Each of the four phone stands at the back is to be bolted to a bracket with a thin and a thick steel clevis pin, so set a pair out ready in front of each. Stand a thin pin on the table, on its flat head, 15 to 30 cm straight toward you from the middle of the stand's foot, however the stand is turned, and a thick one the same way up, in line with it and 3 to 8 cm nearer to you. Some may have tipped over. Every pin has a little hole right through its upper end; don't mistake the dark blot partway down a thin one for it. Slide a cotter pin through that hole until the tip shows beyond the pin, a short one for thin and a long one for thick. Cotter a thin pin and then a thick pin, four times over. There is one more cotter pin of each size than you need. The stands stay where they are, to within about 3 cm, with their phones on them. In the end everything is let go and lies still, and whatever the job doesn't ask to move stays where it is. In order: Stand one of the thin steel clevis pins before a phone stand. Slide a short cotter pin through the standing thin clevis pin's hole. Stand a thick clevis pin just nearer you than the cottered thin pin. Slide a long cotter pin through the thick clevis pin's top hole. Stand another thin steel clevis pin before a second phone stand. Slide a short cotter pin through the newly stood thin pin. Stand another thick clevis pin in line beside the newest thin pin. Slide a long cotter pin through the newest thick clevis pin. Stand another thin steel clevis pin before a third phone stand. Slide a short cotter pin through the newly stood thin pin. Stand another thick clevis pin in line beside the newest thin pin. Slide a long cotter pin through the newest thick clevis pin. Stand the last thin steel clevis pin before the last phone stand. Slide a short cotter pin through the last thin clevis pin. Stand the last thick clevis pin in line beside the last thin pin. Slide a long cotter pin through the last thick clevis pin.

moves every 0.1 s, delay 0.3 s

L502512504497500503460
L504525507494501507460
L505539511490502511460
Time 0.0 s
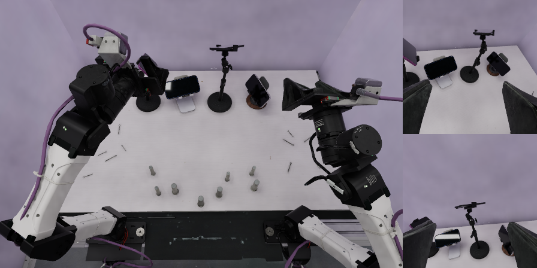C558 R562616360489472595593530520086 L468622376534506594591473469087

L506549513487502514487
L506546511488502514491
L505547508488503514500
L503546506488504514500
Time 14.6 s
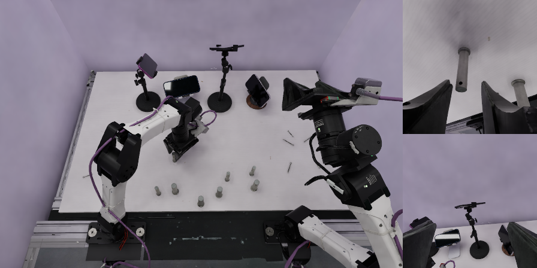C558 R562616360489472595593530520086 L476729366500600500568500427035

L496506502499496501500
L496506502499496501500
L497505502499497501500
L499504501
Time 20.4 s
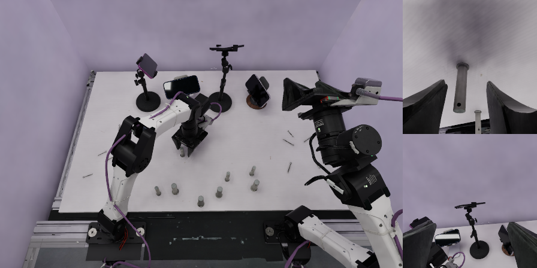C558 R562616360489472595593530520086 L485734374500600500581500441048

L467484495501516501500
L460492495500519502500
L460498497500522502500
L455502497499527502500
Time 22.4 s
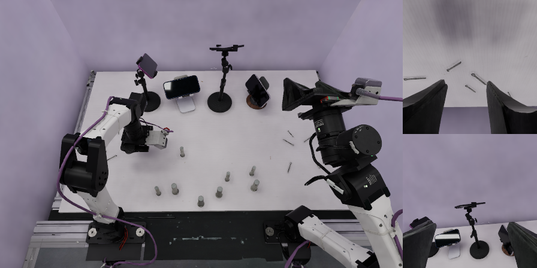C558 R562616360489472595593530520086 L432725373500600500490500401048

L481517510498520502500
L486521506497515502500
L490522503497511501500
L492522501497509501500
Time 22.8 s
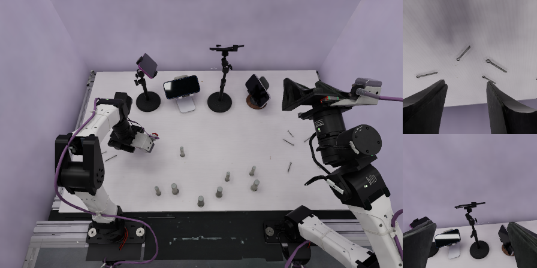C558 R562616360489472595593530520086 L423727377500600502468502405048

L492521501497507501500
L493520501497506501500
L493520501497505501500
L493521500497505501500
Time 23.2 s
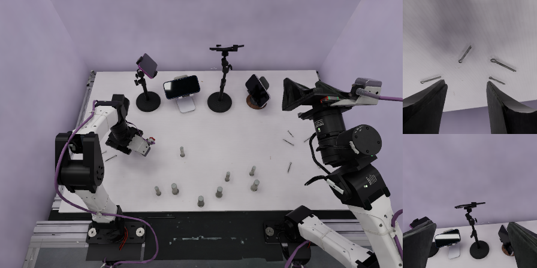C558 R562616360489472595593530520086 L421730378500600502458502409048

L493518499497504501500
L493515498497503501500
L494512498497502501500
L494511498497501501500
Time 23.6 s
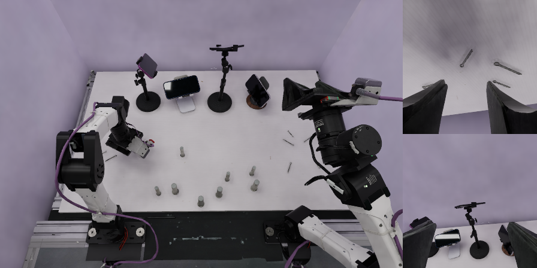C558 R562616360489472595593530520086 L421733379500600503454502411048

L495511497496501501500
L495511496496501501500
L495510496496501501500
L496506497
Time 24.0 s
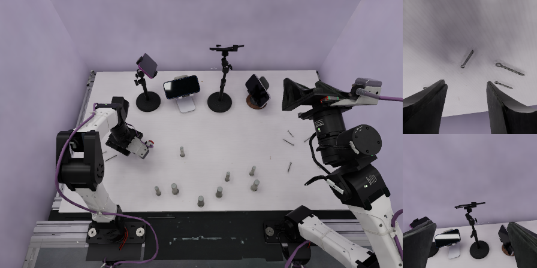C558 R562616360489472595593530520086 L420733380500600503453503412048

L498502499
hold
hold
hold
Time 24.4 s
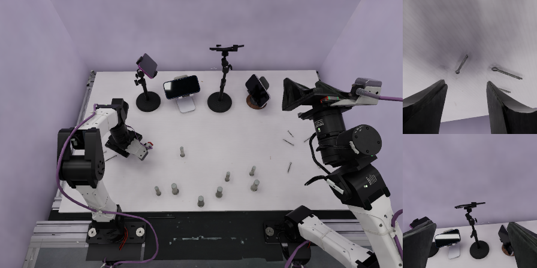C558 R562616360489472595593530520086 L419736379499600500452499412048

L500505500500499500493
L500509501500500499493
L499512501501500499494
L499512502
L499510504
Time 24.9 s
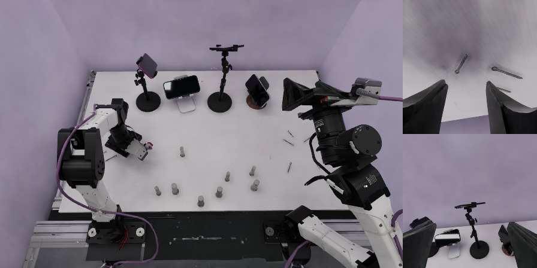C558 R562616360489472595593530520086 L419737379499600500452499412044

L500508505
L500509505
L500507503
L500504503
